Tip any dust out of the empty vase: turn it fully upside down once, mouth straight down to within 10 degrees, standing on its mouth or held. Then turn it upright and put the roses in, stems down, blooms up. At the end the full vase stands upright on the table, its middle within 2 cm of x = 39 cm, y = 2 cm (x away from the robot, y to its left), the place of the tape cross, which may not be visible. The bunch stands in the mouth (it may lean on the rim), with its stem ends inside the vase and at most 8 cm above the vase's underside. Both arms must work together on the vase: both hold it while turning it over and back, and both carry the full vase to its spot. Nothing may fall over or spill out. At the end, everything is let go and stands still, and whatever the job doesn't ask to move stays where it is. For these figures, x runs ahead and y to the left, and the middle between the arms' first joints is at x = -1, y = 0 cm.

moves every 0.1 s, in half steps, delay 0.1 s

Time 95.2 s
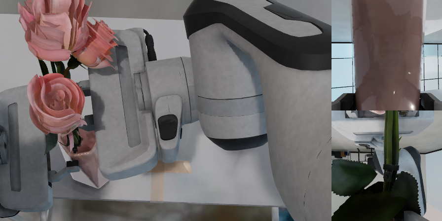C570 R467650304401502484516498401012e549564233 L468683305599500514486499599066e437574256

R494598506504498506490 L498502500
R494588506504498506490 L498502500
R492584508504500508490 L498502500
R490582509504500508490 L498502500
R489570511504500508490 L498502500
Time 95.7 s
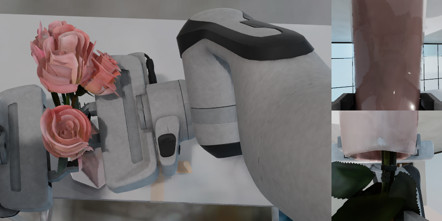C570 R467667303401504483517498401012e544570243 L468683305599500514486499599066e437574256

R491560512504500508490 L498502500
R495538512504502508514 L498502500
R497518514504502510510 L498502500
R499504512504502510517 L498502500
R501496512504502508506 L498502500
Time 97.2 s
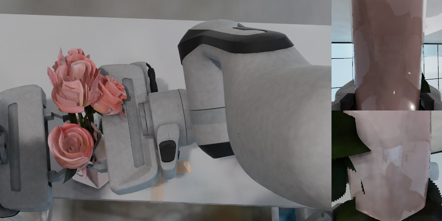C570 R467674305401501484516499401077e542575250 L468683305599500514486499599066e437574256

R512516501 L498502500
R510528498 L498502500
R508536498 L498502500
R506530498 L498502500
R504528500 L498502500
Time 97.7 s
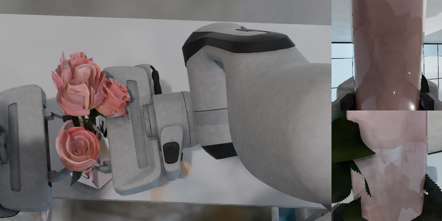C570 R469677305401500485515499401077e542576251 L468683305599500514486499599066e437574256

R504524500 L498502500
R504524500 L498502500
R504524500 L498502500
R502524500 L498502500
R502522500 L498502500
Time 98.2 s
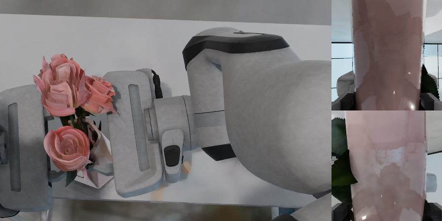C570 R469681305401500485515499401077e541578254 L468683305599500514486499599066e437574256

R502518500 L498502500
R502512500 L498502500
R502508500 L498502500
R502506500 L498502500
R502504500 L498502500
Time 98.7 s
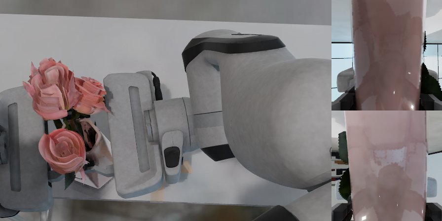C570 R469683305401500485515499401077e540580255 L468683305599500514486499599066e437574256

R502504498 L498502500
R502504498 L498502500
R502504498 L498502500
L498502500
L498502500
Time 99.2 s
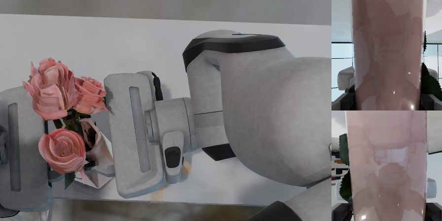C570 R469683305401500484516499401077e540580256 L468683305599500514486499599066e437574256

L498502500
L498502500
L498502500
R500498500500500500494
R500498500500500500494
R500498500500500500489
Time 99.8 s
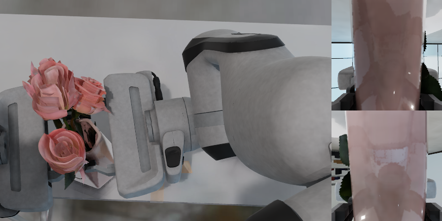C570 R469683305401500484516499401071e540580256 L468683305599500514486499599066e437574256

R500498500500500500489
R500500500500500500494
R500500500500500500489
R500500500500500500494
R500500500500500500494
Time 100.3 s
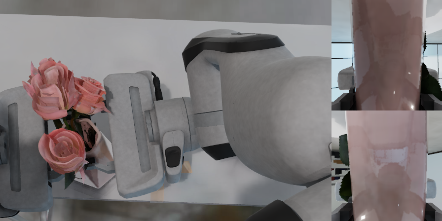C570 R469683305401500484516499401066e541580256 L468683305599500514486499599066e437573256

R514474499500500500494 L512476501
R528450499500500500504 L528450499
R556440501 L556440501
R580432500 L580432500
R588428498 L586428500
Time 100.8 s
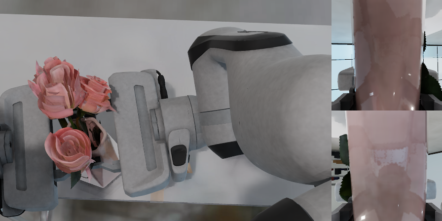C570 R474682305401500483517500401066e543579255 L473681305599502515485499599066e439571253

R594440497 L594440497
R590454494 L590454496498498494500
R582464494 L582464496498496494500
R560470495 L560470497498498494500
R544480496 L544482498
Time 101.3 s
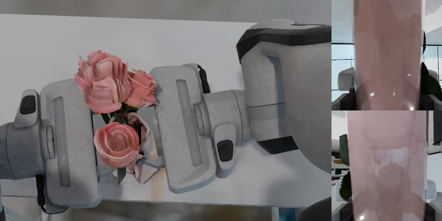C570 R489679305401501483517499401066e549576253 L488678305599502515485499599066e443569248

R532488498 L530488499
R526494499 L524494501
R524498501 L522498501
R522500503 L520500503
R520500505 L518500505
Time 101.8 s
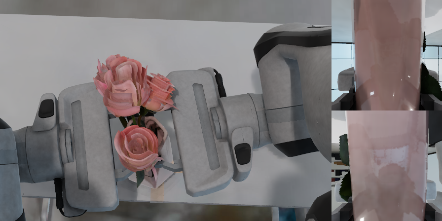C570 R495681304401501483517498401066e551576254 L494680304599502515485501599066e446569249

R518498507 L518498509
R518496509 L517496511
R517496511 L517496513
R515492513 L513492513
R511488513 L509488514
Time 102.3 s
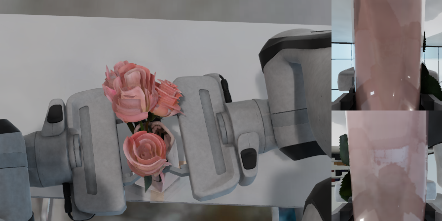C570 R498683304401501483517498401066e552578256 L497683303599502515485501599066e447571251

R507488512 L507488514
R505488512 L505488512
R505488512 L505488512
R505488512 L505488512
R505488512 L503488512
R502488510 L502488510
R500488506 L498490506
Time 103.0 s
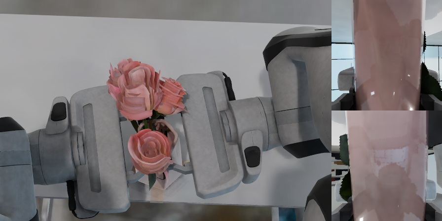C570 R499683305401501483517499401066e552578256 L498683305599502515485499599066e448571251

R498492502 L496492504
R496494500 L496494500
R496496500 L496496500
R496496500 L496496500
R496498500 L496498500
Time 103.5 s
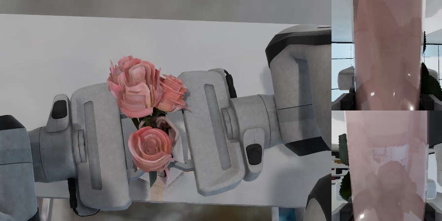C570 R499682305401500483517499401066e552578256 L498682305599500515485499599066e448571251

R496498500 L496498500
R496498500 L496498500
R496498500 L496498500
R496498500 L496498500
hold
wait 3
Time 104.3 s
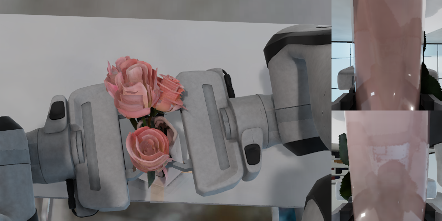C570 R499682305401500483517499401066e552578256 L498682305599500516484499599066e448571252

hold
R500504500 L502502500
R500508500 L502508500
R500510500 L502510500
R500512500 L502512500
R500512500500502498514 L502512500498500502514
R500512500500502498512 L502512500498500502512
R502512496500500498510 L502510498500500502510
R503518488498496496500 L504506498
R503522484496496496500 L506502498
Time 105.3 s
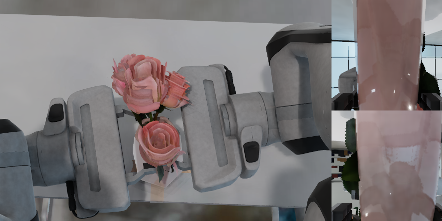C570 R498681307401498486514502401078e552578256 L497683305598500518482501598077e448572252

R503524484496494496500 L506502500
R521522489496494496500 L488502497
R538520498498496496500 L470502495
R566516509 L442502489
R581510516 L423500484
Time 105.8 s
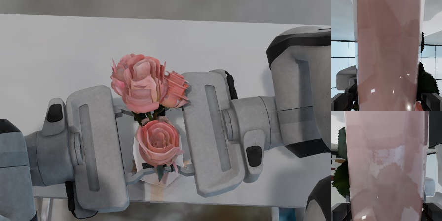C570 R500683305401500484516500401078e553578256 L496683305598500518482501598077e447572252

R577506516 L423500482
R569504515 L431498481
R555504515 L445498479504506498500
R545504512 L455498480504506498500
R539504512500494502500 L461498482504506500500
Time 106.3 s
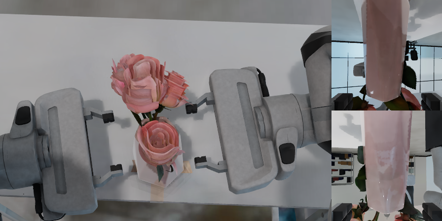C570 R513683307401502486514500401078e557578257 L483683304598501518482502598077e443572253

R533506512500494502500 L467500482504506500500
R531506512 L471500483504506500500
R530506509 L473500485504504500500
R528506509 L475500485504504500500
R530504509 L475500485506504500500
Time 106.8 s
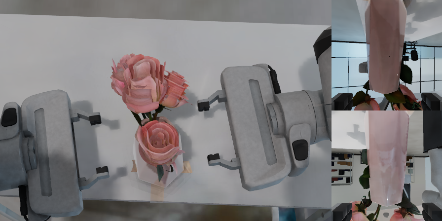C570 R518683308401502485515500401078e559579258 L478683304598501518482502598077e441572253

R526504507 L477500485506506498500
R520504507 L483500485504506498500
R516504507 L487500485504506500500
R512504505 L491500488504504500500
R510504504 L493500488504504500500
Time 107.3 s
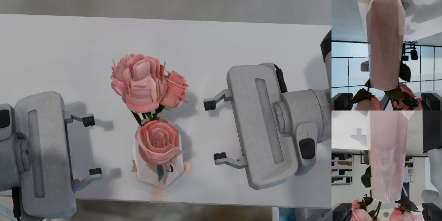C570 R520683308401502485515500401078e560579259 L476683303598501518482502598077e440572253

R510506504 L493500490504504500500
R508504504 L493500490504504500500
R504504504 L493500490
L494500494
L496500496
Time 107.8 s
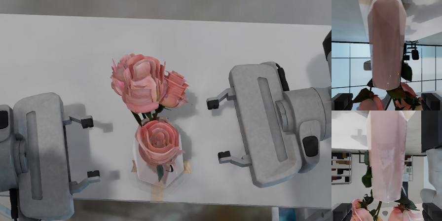C570 R521684309401501483517500401078e560581260 L475683302599501517483500599077e440572254

hold
R498496498
R498498498
R498498498
R498498498
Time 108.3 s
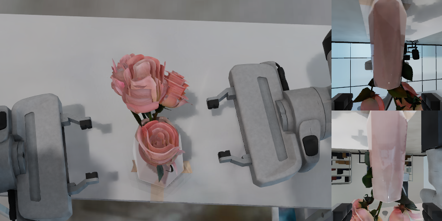C570 R521684309401500483517500401078e560581260 L475683301599500516484500599077e440572254

R498498498
R498498498
R498498498
R498498498
R498498498
